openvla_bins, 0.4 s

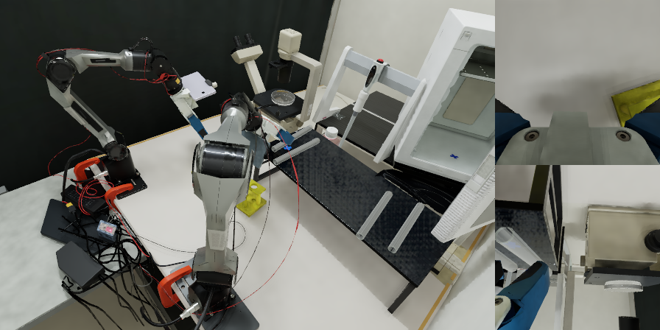R 113 -89 970, 47 21 86, -70 -51 51, 42. L -173 -133 1115, 39 55 74, 48 57 -67, 142. Camera 761, 7 -74 -67

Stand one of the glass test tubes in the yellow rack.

128 134 135 128 128 128 76 128 128 128 128 128 128 255
